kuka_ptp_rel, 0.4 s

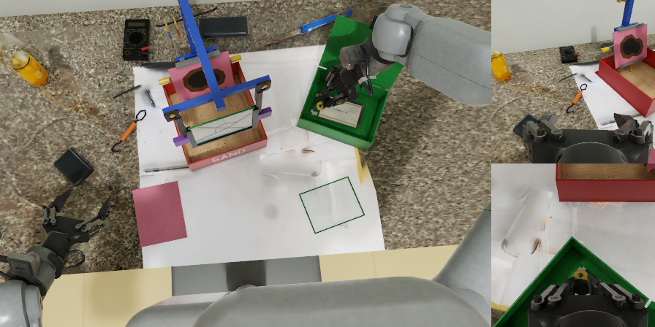R joints 44 49 -114 76 45 5 -53, 515 -229 75, -7 29 -95, 96 27 1, 21. L joints 116 -70 -72 -137 -24 34 32, 298 329 174, 79 -21 -58, -26 -97 1, 89. Camera 129 1 1044, 24 -2 -97, -7 -100 0

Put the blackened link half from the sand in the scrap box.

R: PTP_REL {A1 -2.35, A2 0.95, A3 -0.19, A4 -1.38, A5 -0.28, A6 0.16, A7 1.46}
R: GRIP(0.0)
